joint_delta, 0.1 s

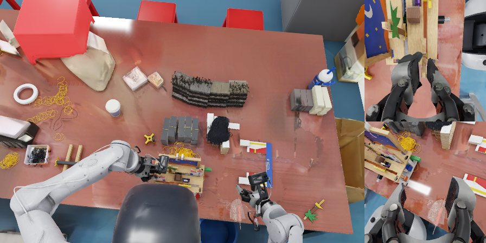R joints -113 -62 120 -131 -32 -18 58, 354 -295 251, 71 43 -56, 38 -90 -22, 64. L joints 26 -46 -17 -99 31 -41 -51, 381 77 186, -1 -50 -86, -100 4 -1, 6. Camera 58 -50 1396, 44 2 -90, 8 -100 1

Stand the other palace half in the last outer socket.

R500500500500500500500502 L509497503508515498513494
